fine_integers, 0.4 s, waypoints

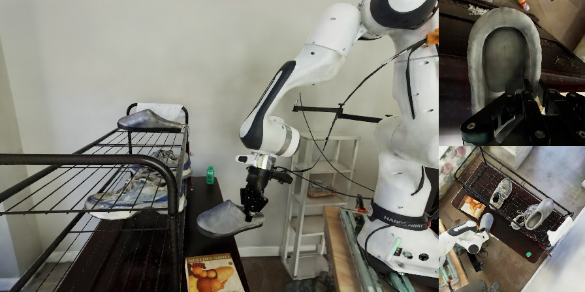R 403 58 91, 9 36 -93, -71 67 19, 15. Camera 288 682 510, 33 -90 -27, -93 -36 5
40268,5805,9127,-10979,26609,4418,1487

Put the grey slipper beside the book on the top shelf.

39946,2658,27528,-8223,27122,4279,1
